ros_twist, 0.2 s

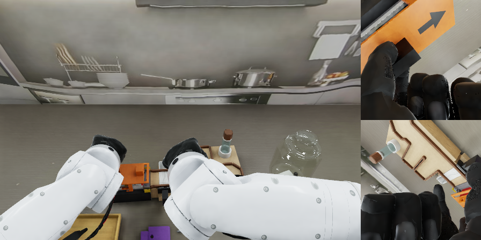R 425 -21 175, 2 -5 -100, -100 -9 -1, 42, tips -27 -126 178, -28 -185 179, -13 -137 112, 2 -131 102, 13 -132 90. L 500 169 97, 1 -1 -100, 99 14 1, 12, tips 7 135 181, 3 165 177, 2 139 117, 13 138 107, 27 128 86. Camera 73 -8 682, 73 0 -68, 1 -100 1

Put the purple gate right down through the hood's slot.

right_twist: {linear: {x: -0.062, y: 0.112, z: -0.081}, angular: {x: -0.08, y: -0.01, z: 0.02}}
right_gripper: {position: 0.040}
right_thumb: {thumb_x: 0.000, thumb_y: 0.000, thumb_z: 0.000}
right_index: {index_x: 0.000, index_y: 0.000, index_z: 0.000}
right_middle: {middle_x: 0.000, middle_y: 0.000, middle_z: 0.000}
right_ring: {ring_x: 0.000, ring_y: 0.000, ring_z: 0.000}
right_little: {little_x: 0.000, little_y: 0.000, little_z: 0.000}
left_twist: {linear: {x: 0.000, y: 0.000, z: 0.000}, angular: {x: 0.00, y: 0.00, z: 0.00}}
left_gripper: {position: 0.000}
left_thumb: {thumb_x: 0.000, thumb_y: 0.000, thumb_z: 0.000}
left_index: {index_x: 0.000, index_y: 0.000, index_z: 0.000}
left_middle: {middle_x: 0.000, middle_y: 0.000, middle_z: 0.000}
left_ring: {ring_x: 0.000, ring_y: 0.000, ring_z: 0.000}
left_little: {little_x: 0.000, little_y: 0.000, little_z: 0.000}
